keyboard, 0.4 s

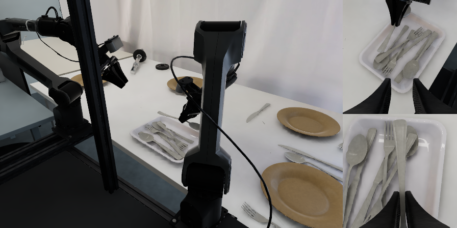R 42 426 724, -53 81 23, 51 9 86, 6. L -164 291 734, 67 74 -9, -13 0 -99, 25. Camera 510, 0 49 87, 100 0 0

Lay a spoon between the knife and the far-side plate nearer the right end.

R> x6 L> x1
